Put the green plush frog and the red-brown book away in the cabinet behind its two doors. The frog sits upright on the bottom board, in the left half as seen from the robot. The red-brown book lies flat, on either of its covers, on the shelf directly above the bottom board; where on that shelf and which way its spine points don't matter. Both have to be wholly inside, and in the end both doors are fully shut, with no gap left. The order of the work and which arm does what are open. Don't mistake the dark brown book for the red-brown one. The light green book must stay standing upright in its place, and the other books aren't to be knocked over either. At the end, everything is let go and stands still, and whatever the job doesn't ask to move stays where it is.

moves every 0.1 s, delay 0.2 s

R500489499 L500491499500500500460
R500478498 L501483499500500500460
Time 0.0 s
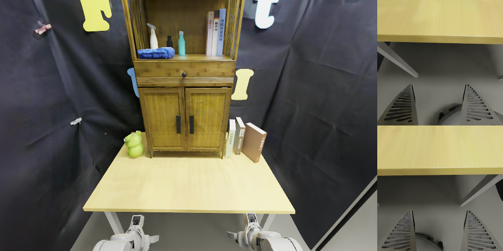C530 R570717350501587550600501498119e558610232 L450717346498587549600501502119e443610230 E500530

R502466497 L501475497500500500460
R504460496 L502471497501500500486
R514453502502501500500 L504466497502501500494
R523450506504501500500 L507463497503501499500
R530449510505501500500 L512459499506502499500
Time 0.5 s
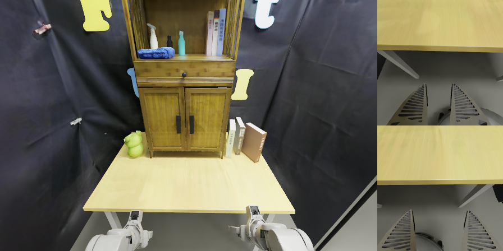C530 R571702350501586551600500497119e559610230 L450705346498587550600502502059e443609227 E500530

R533451512505501499500 L516457501508503499500
R535451514505502499500 L519456501510503499500
R535450517506502500500 L520456502511503499500
R528458515505501500500 L520456503512503499500
R521467512504500499500 L519456504512503499500
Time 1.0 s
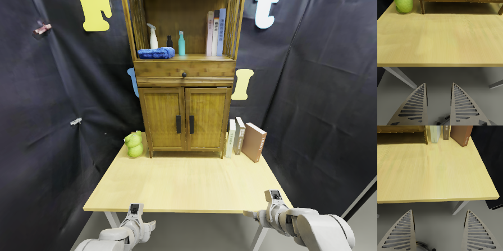C530 R588677356503582558600500494119e566611231 L457684348501579561600500498059e444607217 E500530

R521469511504500500500 L518455503512503499500
R526466511504501499500 L518455504512503499500
R533459513504502498500e560490510 L519456504512503500500
R539452515504502498500e559487513 L519455504512504500500
R546446518506502498500e553485516 L519455504512504499500
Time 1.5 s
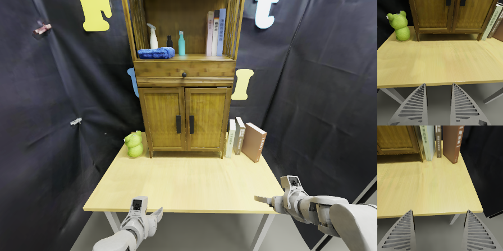C530 R599660362503576565600502493119e580610235 L468661351507564576600499492059e443603206 E500530

R546445520507502497500 L519456504512503499500
R539449519506502498500 L519459504512503499500
R537451517506501499500e534483515 L517460504511503499500
R535456515505501498500 L515464503510503500500
R530459515505501499500 L514467503509502500500
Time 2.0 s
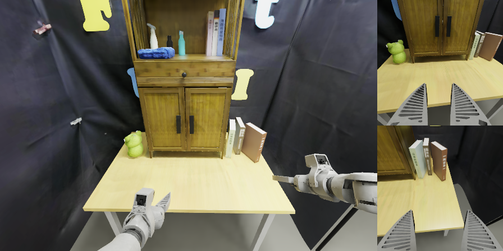C530 R618635370507570571599501490119e601604241 L478639354513547588599499486059e441599199 E500530

R523467512504501500500e525483506 L512473502507502499500
R519474509503501500500e525482501 L510476502506502499500
R513485505 L506486501504501500500
R506495501 L503495500
hold
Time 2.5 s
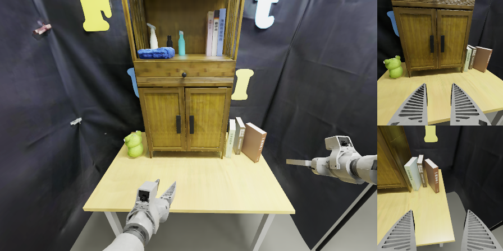C530 R630619376509564576599501488119e613596245 L483625355516535592598500483059e440597197 E500530

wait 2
B505501500
B510501499
B514502499
B518503500
B520504500
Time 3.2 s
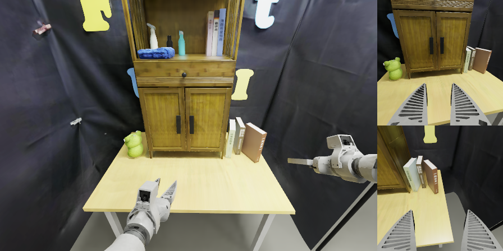C530 R629622378509564576599500488119e611599247 L481628357516534593598500483059e438600199 E500530

B521504500
B522505499
B522505499
B522505500
B521505500
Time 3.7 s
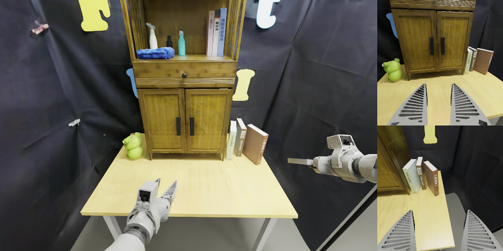C530 R625618379509564576599500488119e607596248 L478624358517534593598501482059e433597200 E500530

B521505500
B521505500
B521505499
B521506499
B522506499
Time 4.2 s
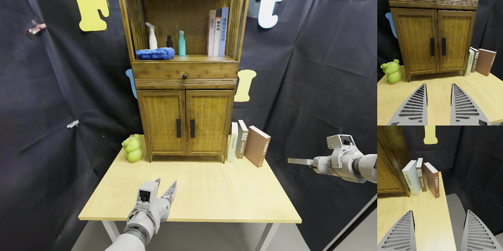C530 R624618375509564576599500488119e607596244 L477624355517534593598501482059e433597196 E500530

B522506500
B522505500
B522505500
B521505499
B521505499
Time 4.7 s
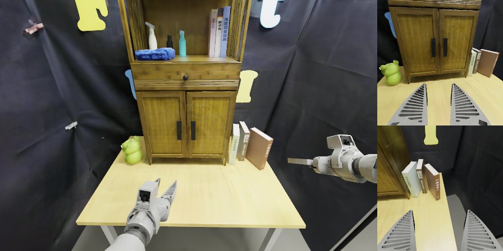C530 R627618374509564576599500487119e609595243 L480624354517534593598501482059e435596196 E500530

B521505500
B521506500
B522506499
B522506500
B522505500
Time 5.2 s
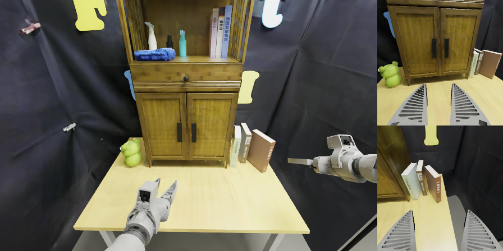C530 R623618375509564576599500487119e605595244 L476624355517534593598501482059e431596196 E500530

B522505499
B521505499
B521505499
B521505500
B521505500
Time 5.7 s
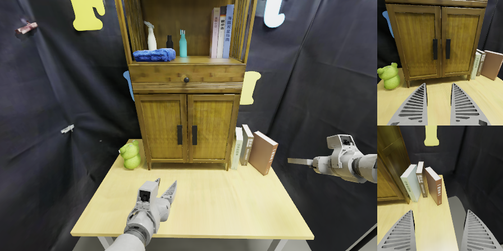C530 R624619375509564576599500488119e607597243 L477626353516534593599501483059e433598194 E500530

B522505499
B522506499
B522506499
B522506499
B521506499
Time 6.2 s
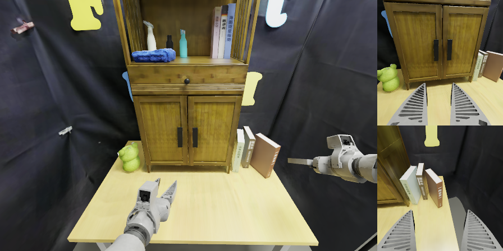C530 R624619372510564576599500487119e606597241 L477626352517534593598501482059e431598194 E500530

B521505499
B521505499
B521505500
B522505499
B522505499
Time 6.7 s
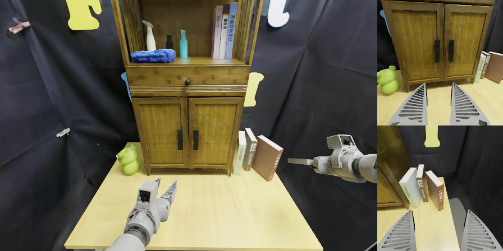C530 R626622372510564576599500487119e607599241 L478628352517534593598501482059e433600194 E500530

B522505499
B521505499
B521506499
B521506500
B521506500
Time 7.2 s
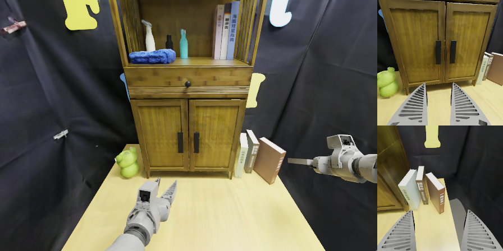C529 R626616375509564576599500487119e608594244 L478622354517534593598501482059e433595196 E500530

B521505499
B522505499
B522505499
B522505499
B522505500
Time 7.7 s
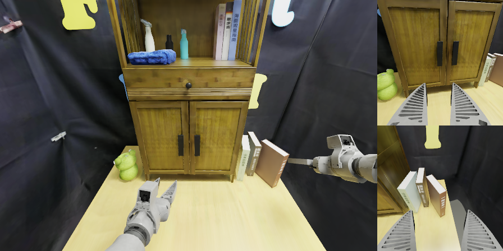C530 R628614378509564576599500488119e611592247 L481620358517534593598501482059e437593200 E500530

B521506499
B521506499
B521506499
B521505500
B521505500
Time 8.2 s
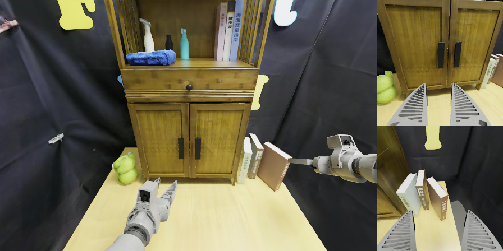C530 R627620372510564576599500486119e607598242 L479626354518534592598501481059e433599196 E500530

B521505499
B522505499
B522505499
B522505499
B522506499
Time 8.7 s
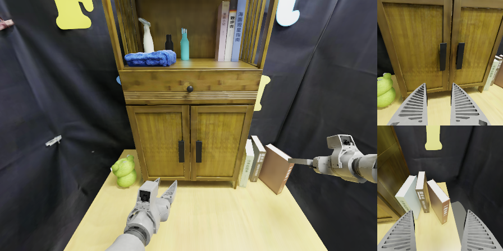C530 R624620375509564576599500488119e606597244 L476626355517534593598501482059e432598196 E500530

B521506500
B521506500
B521505499
B521505499
B522505499
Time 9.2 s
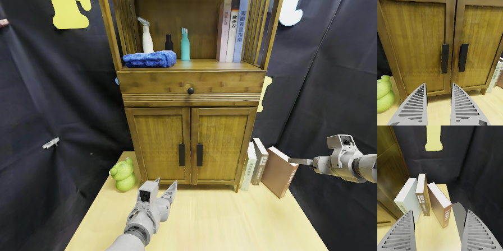C530 R625619376510564576599500487119e606596245 L477625356517534593598501482059e432597198 E500530

B522505499
B522505499
B522506500
B521506500
B516505500
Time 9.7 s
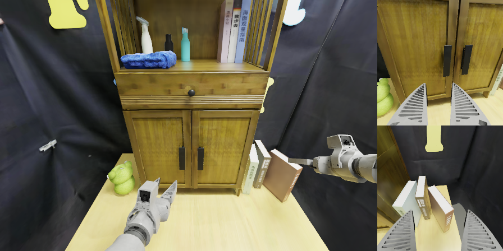C530 R624619380509564576599500488119e606597249 L477626359517534593598501482059e432598201 E500530

B511504500
B507503500
hold
hold
hold
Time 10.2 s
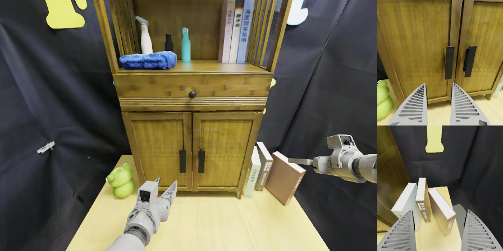C530 R625617375509564576599500488119e608594244 L478623354516534593598501482059e434596196 E500530

hold
hold
R502505506499495499460 L507503509
R504509512499489499460 L514506517
R509513515498486499477e538460488 L521509529
R510515516497486498500e535459496 L525510536500498500500
